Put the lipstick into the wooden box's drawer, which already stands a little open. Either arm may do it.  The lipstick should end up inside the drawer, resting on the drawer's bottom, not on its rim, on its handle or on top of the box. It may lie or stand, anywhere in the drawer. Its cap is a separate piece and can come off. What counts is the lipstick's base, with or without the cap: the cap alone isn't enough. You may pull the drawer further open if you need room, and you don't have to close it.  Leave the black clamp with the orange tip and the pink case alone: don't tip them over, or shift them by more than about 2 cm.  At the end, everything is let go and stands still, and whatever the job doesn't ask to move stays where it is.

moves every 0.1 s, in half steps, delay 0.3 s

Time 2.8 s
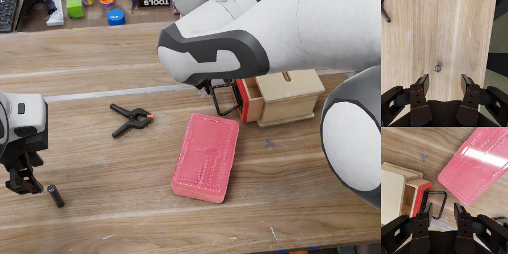C555 R514681402518598508412520457035e551570299 L426682345513599503520500402050e436555246

R499542536501520492500 L502528514501500494500
R502538529501518492500e462536525 L504524513501500494500
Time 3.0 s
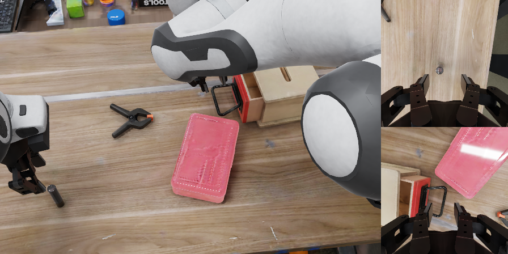C555 R512685406520598508409521464035e549574304 L426685346514599503521500402050e436555250

R503536523501516492500e461532519 L503522510
R499532518501514494500 L503520510
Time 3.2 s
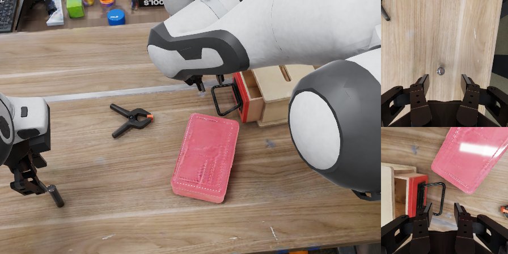C555 R511688409520598507407522469035e547577307 L426687347514599503521500402050e436556252

R494530513501512496500 L503520510
R492528513500512498500 L503520510
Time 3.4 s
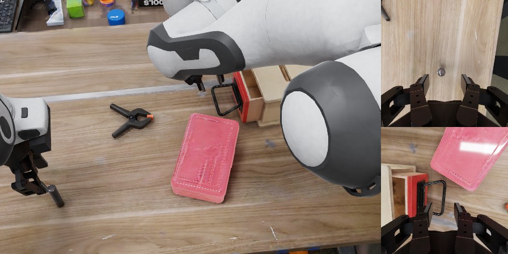C555 R511690411522597507407523473035e546579309 L426688347515599503521499402050e436556253

R496528514500512500500 L503520510
R496528514500512500500e464526509 L503520510
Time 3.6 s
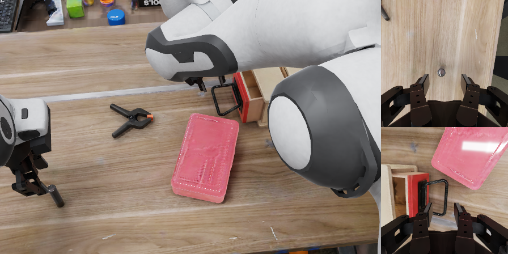C555 R512692412524597507406525475035e544581309 L426688347515599503521499402050e436556254

R496524512498510500500e467522507 L503518510
R495518509500506498500 L503514510
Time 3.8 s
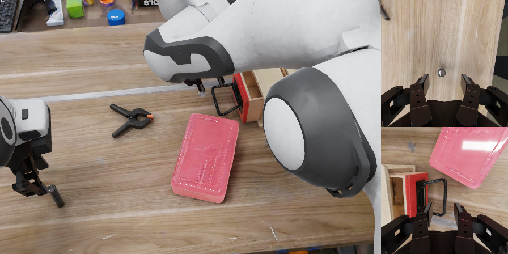C555 R511693413525597507406526477035e543582310 L426689348515599503521499402050e436556254

R491514509 L503512510
R491512507 L503512510
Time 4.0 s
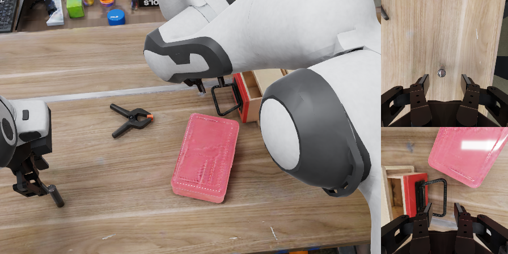C555 R512694413525597506405525480035e542583310 L426690348515599503521499402050e435556255

R495512507 L501510508
R497512506 L501510504
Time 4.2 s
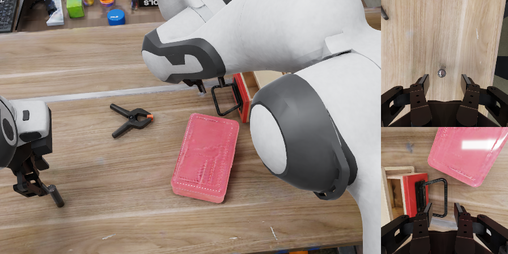C555 R512694413526596506405526481035e540583310 L426690348515599503521499402050e435556255

R497512506 L500506502
R497510504
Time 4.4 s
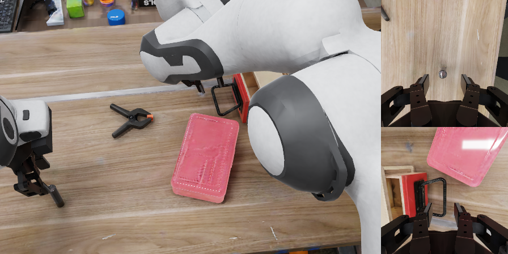C555 R511694413526596506405527481035e539583310 L426690348516599503521500402050e435556256

R495506503
L500496500
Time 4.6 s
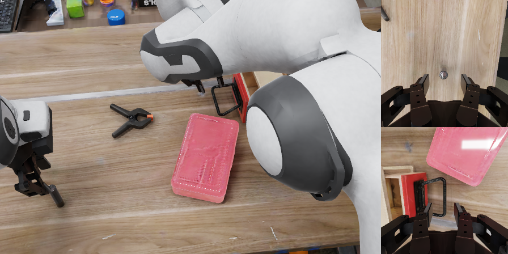C555 R511695414526596506405526482035e539584310 L426691349516599503521499402050e435557257

L500496498
L500496498
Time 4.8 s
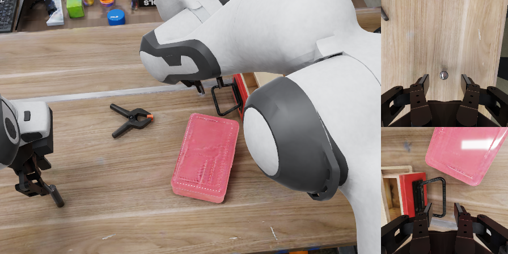C555 R511696414526596506405526482035e539584311 L426692349516599503521499402050e435557258

R502498498 L500496498
R503498496 L500496498
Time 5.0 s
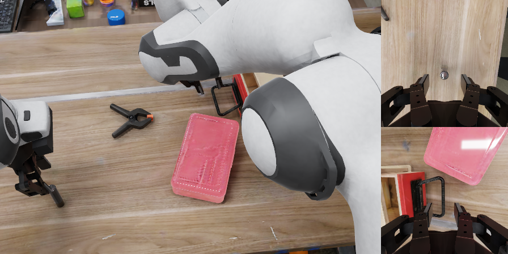C555 R511696414526596506405526482035e538585311 L426692349516599503521499402050e435557258

R503498496 L500496498
R503498496 L501496496
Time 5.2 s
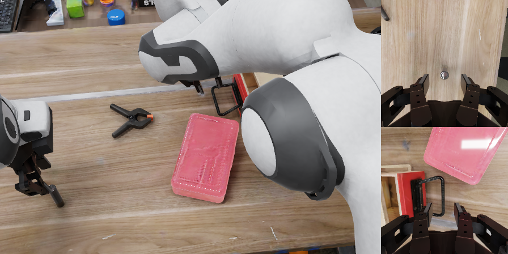C555 R511696414526596506405526482035e538585311 L426692349516599503521499402050e435557258

R503498496 L500496498
R503498496 L501496496
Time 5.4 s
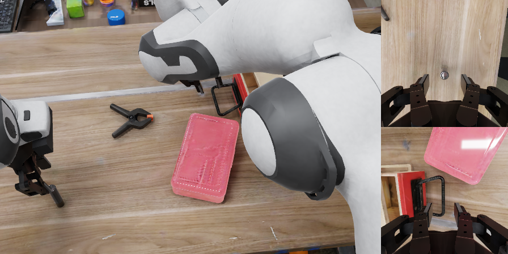C555 R511696415526596506405526482035e538585311 L426692349517599503521499402050e435557258

R503498496 L501496496
R506518499 L500516498
R512538502 L500534500
R516558502 L500552500
R518568505 L500564500
R516566504e476530513 L500568498
R514556504e473526508 L502562500
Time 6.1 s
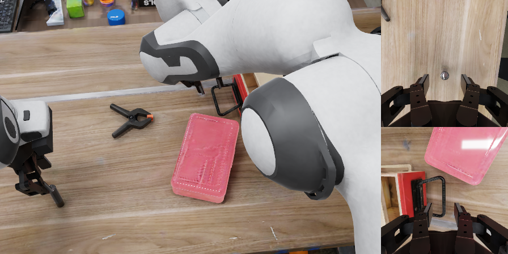C555 R511698415526596506405526482035e538586312 L426692350517598503521500402050e435557258

R510538503 L502550500
R502528502 L504540503
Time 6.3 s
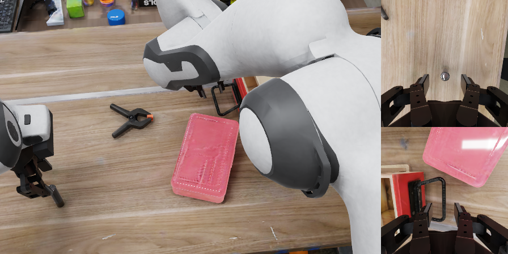C555 R513702415526597506405526482035e538587313 L426695349517598504521500402050e435558261

R498524500 L504534503
R500524500 L503532505
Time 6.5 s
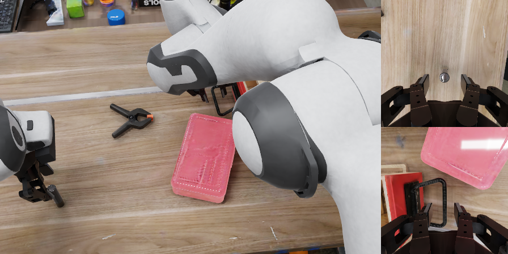C555 R514706415525597505405526482035e536589314 L426699349517598503521500402050e435559264

R504526501e476514499 L503532505
R504528501e472516498 L503534505
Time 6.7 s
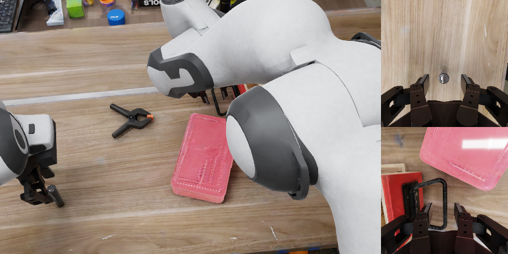C555 R514708415526597506405526482035e535590314 L426701349517599503521499402050e435559265

R504526501 L504532503
R500522498 L503528505
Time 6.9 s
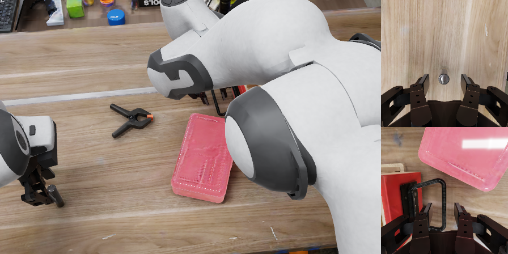C555 R514709415525597505405526482035e535590314 L426702349517599503521500402050e435560266

R498516498 L503524505
R500512498 L503518505
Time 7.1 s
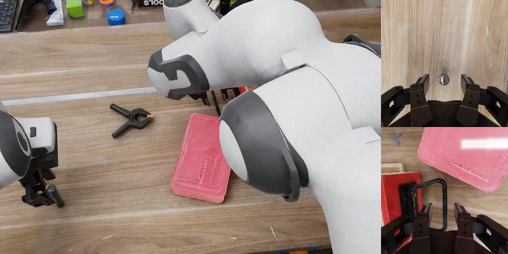C555 R515710416525597505405525482035e533591314 L426703349517599503521500402050e435560267

R500510498 L503516505
R500510498 L503516505
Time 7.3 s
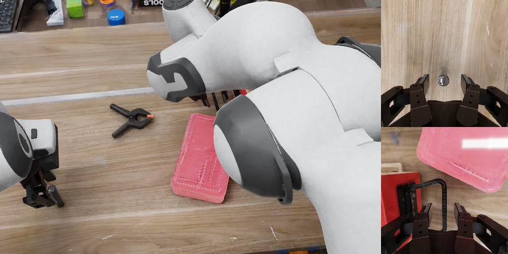C555 R515711416525597506405526482035e532592314 L426704349517599503521499402050e435560268

R498510498 L503516505
R500508498 L503514505
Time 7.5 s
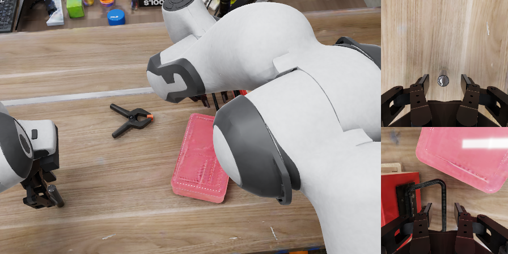C555 R515712416525597506405526482035e532592314 L426705349517599503521499402050e435560268

R500508498 L501512504
R500504498 L499506504
L495502503
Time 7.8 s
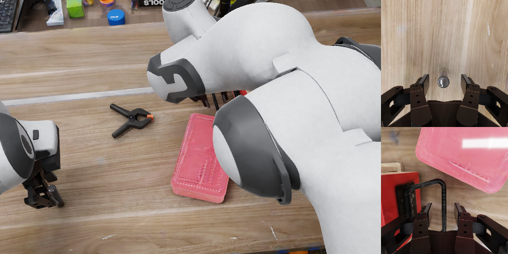C555 R515712416525597506405526482035e532592314 L426705349517599503521500402050e435561269

L495498503
L498496502
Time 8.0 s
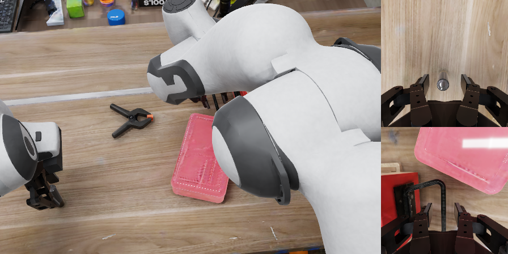C555 R515713416526597506405526482035e531592314 L427707349516599503521499402050e435561270

hold
hold
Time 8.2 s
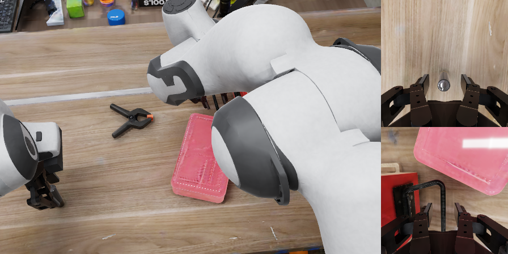C555 R515713415526596506405526482035e531593314 L426707349516599503521499402050e435561270

L502498498
hold
